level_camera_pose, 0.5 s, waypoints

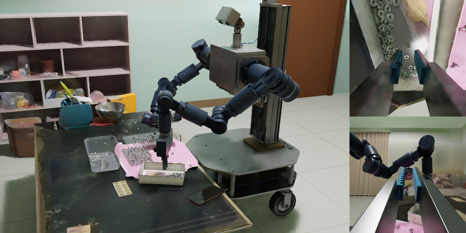R -17 640 1772, 27 -47 -84, -95 0 -31, 12. L -45 791 1501, -1 100 0, 17 0 99, 19. Camera 848, 0 34 94, 100 0 0
R496660693527453416405500469012 L489698625499600500517500599019

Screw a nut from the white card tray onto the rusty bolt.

R496660693527453416405500469000 L489702625500600500517500599015
